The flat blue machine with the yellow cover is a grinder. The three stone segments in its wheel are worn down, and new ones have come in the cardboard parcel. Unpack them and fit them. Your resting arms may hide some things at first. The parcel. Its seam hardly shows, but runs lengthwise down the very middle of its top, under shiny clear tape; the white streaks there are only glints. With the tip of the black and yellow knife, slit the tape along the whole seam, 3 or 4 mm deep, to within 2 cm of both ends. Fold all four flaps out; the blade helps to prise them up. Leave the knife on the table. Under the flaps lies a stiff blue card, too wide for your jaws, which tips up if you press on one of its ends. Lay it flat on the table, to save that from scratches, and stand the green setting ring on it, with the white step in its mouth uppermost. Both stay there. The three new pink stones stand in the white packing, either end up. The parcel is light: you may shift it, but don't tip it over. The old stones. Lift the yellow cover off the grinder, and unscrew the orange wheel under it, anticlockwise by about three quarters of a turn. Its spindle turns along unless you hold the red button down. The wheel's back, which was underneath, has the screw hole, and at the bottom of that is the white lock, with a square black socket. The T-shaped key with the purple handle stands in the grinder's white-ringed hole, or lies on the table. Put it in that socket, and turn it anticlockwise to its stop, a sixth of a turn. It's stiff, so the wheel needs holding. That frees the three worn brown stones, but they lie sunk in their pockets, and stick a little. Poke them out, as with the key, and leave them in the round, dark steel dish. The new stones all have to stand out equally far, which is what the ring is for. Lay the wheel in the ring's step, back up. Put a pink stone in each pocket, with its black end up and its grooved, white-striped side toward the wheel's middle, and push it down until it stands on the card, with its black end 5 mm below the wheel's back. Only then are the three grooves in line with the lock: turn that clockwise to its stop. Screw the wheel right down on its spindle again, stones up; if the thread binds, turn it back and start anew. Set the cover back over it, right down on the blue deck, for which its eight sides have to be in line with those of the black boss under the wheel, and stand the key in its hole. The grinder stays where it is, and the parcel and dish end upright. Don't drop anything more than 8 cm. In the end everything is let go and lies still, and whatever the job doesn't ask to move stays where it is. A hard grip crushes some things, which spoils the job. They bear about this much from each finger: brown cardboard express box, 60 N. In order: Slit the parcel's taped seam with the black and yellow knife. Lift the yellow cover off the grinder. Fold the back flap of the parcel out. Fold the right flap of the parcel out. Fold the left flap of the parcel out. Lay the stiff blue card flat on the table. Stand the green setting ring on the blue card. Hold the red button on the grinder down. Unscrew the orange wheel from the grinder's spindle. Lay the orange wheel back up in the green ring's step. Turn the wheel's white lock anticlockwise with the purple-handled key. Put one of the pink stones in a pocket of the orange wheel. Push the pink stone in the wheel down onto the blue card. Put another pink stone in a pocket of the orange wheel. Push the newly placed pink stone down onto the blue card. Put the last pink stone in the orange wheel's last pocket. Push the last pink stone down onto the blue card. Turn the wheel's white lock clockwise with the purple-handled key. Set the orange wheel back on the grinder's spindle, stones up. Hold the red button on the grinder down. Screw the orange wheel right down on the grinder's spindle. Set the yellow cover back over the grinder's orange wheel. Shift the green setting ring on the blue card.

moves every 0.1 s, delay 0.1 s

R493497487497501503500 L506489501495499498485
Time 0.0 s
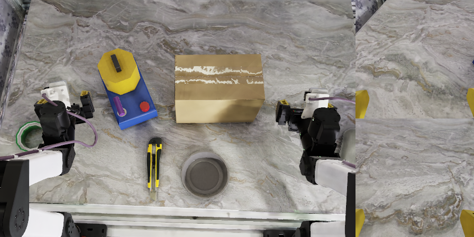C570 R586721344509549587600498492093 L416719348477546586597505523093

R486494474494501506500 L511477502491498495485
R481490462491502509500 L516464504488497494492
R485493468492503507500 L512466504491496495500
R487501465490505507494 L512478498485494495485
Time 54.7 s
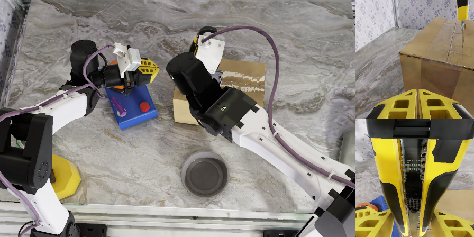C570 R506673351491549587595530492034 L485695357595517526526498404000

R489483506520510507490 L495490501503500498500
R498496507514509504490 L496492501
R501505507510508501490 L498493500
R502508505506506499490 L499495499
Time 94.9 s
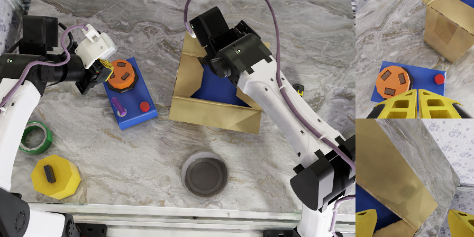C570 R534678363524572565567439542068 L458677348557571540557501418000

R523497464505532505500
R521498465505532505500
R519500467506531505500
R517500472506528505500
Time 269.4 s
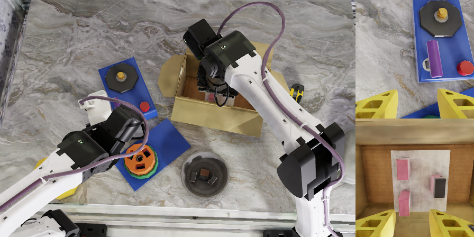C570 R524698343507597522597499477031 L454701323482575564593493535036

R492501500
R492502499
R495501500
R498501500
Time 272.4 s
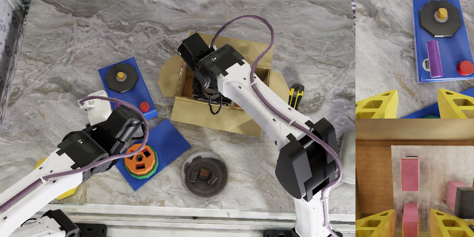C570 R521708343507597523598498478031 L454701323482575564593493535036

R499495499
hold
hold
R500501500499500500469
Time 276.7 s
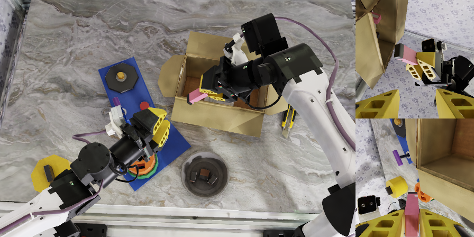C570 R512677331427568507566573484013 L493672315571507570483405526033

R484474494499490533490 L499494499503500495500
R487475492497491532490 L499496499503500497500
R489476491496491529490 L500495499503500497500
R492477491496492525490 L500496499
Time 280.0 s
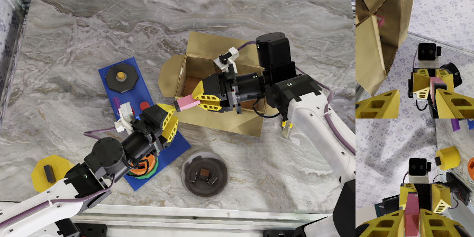C570 R507670324403520489522595477013 L498676319569508571484405527033

R498501497 L507477504505501495500
R497500495 L506476503505501495500
R497501495 L506477503504502495500
R498501496 L507477502504502495500
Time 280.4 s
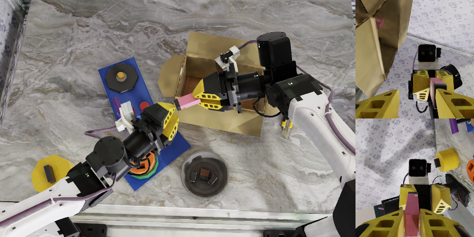C570 R507670325403520490522595477013 L498676320569508572483405527033

R498501496 L507477502504502495500
R498501496 L506478503504502495500
R498503495 L506479502504502496500
R498503495 L506479502504502496500
R498503495 L506479502504502496500
R498503495 L506479502504502496500
R498503495 L506479502504502496500
R498503495 L506479502504502496500
R498503495 L506479501504502496500
R498503495 L506479501504502496500
R498503495 L506479502504502496500
R498503495 L506479502504502496500
R498503495 L500500500500500500500
R498503495498498500490
R498503495498498500490
R498504495498498500490
R498503495497498500490 L497501495500501501508
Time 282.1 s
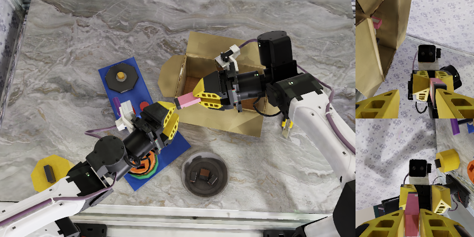C570 R507669325403520490522595478013 L498676320568508573483405526033

R498503495497498500490 L493502491499501501508
R498503495497498500490 L492495490500501500512
R499503497 L492487491502501498508
R501503501 L494481493504501496512
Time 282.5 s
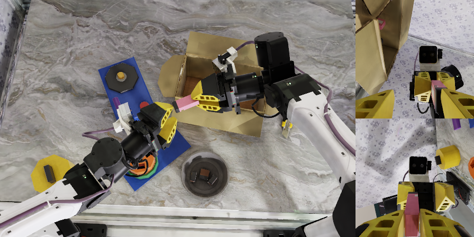C570 R506669323403520487522595477013 L496676319568509573484405527045

R502504504 L495478493505501495508
R503504506501503499490 L496482495504501496500
R504504509501504499490 L497486496503501497500
R504503508501504499490 L498491497
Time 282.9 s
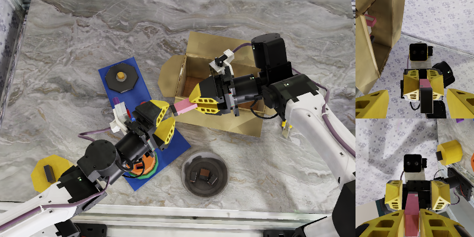C570 R505669321403519485522595476013 L495672318568505573481405525054

R503503507501503499490 L498492497
R503503507501503500490 L498492497
R503502507502503500490 L498492497
R502502506502503500490 L499493498
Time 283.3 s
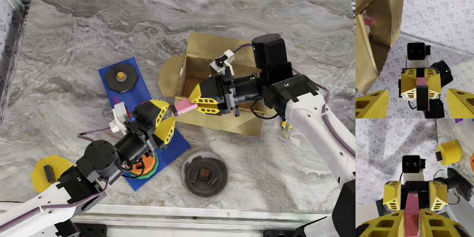C570 R505670322403519485522594476013 L495671318569504573480405524054

R501499504 L499496499
R500499502
R500498501
hold
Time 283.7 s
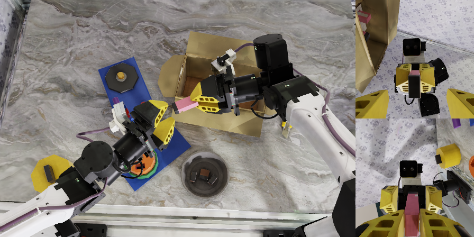C570 R506670323403519487522595476013 L495670317569503572479405523054

hold
hold
R501498499
R501498499
R501498499
R500498499
R500498498
R500498498
R500498499
R500498499
R500498499
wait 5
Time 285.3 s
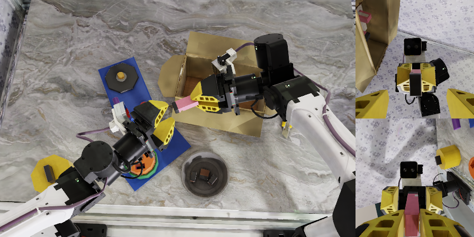C570 R506670323403519488521595476013 L495670317570503572480405523054

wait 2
L503497502502501499500
L506496504503502498500
L508497506502502498500
L510497508
L508495509502501498500
L507494509502500498500
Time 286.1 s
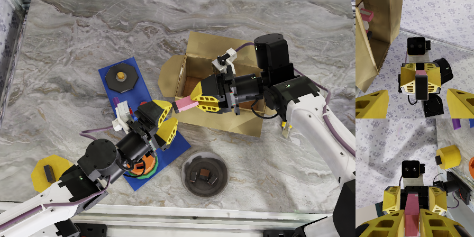C570 R506670323403519488521595477013 L497671318571504570481405524054

L507495509
L507497509
L506497508
L504496506
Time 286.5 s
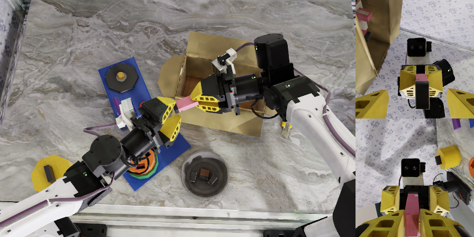C570 R506670323403519488521595477013 L499672319571504570482405525054

L503494505
L502494504
L502495504
L502496504
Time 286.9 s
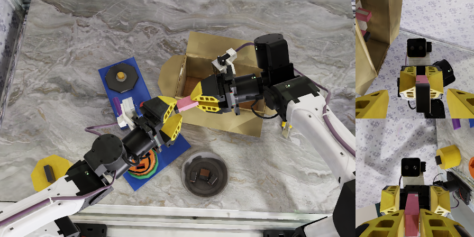C570 R506670323403519488522595476013 L499672320571504570481405524054

L502496504
L501496503
L500496502
L500496501
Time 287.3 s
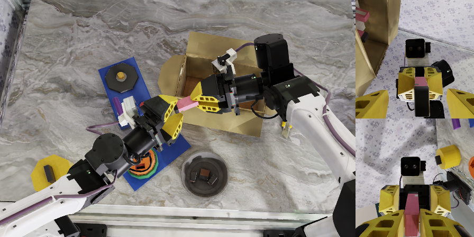C570 R506670323403519488522595476013 L500671321571502571480405523054

hold
hold
L500502500
L500502500
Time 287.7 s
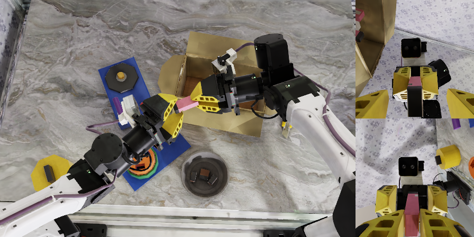C570 R506670323403519488522595476013 L500670321571501571479405522054

L500502500
L500502500
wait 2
L500502500499500501460
L500502500499500501460
L500501500499500501463
L500501500499500501484
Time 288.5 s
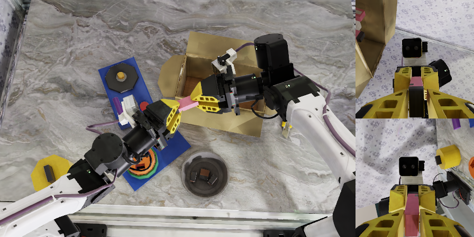C570 R506670323403519488522595476013 L500670321571501570479405523014

L499500500500500500487
L499500500500500500487
L499500500500500500487
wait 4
R500500500500500500514
hold
hold
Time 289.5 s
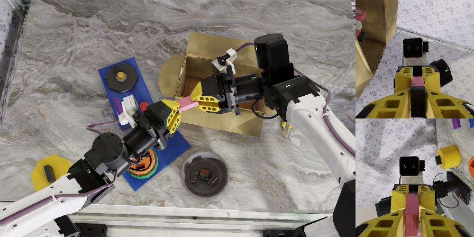C570 R506670323403519488522595476019 L500671321571502570480405523013

R500500500500500500488
R500500500500500500487 L501499498
R500500500500500500492 L501499498
L501499498
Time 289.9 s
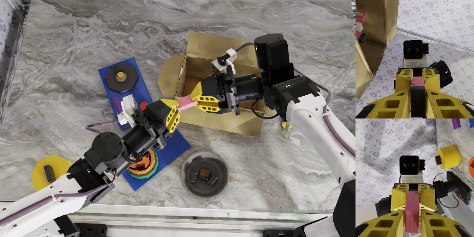C570 R506670323403519488522595476013 L500671321571502571480405523013

L501499499
hold
R500500500500500500513
R500500500500500500513
R502505494493500497520
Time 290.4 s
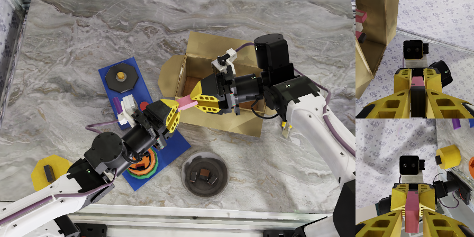C570 R506670323403519488522595476022 L500671321571502571480405523013

R504510489486500494514
R518504493488500495507
R530496499494500497500
R531493503
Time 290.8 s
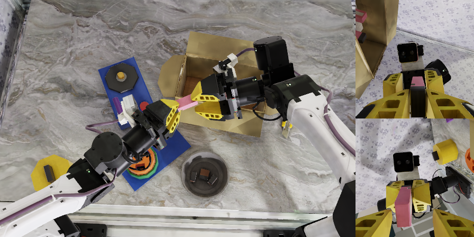C570 R508670322403522487525592470038 L500671321571502571480405523013

R522503507501500494500
R510517508502500487500
R505524514504502481500 L497505497496499508490
R505527518506505476500 L493510495493499515490
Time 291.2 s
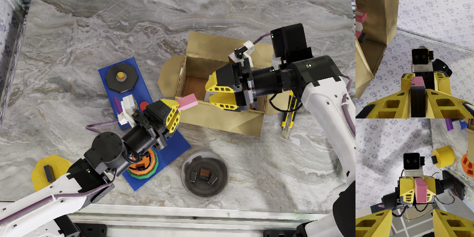C570 R514665325404527490528593478038 L500671321571503571480405523013

R506529519506506473500 L489514493490499522490
R507532521505507472500 L488520492488499526490
R506535520503507471500 L487531492485499529490
R506536519502507470500 L485538491484499531490
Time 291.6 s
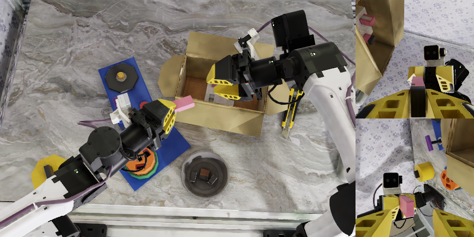C570 R516667331412547501546588486038 L497669319570516570495404528013

R507535519502508470495 L483539490484498532490
R508534520503508470495 L481535488485498532490
R509534520503508470500 L480532488486497532490
R510534521503509469500 L479532488486497532490
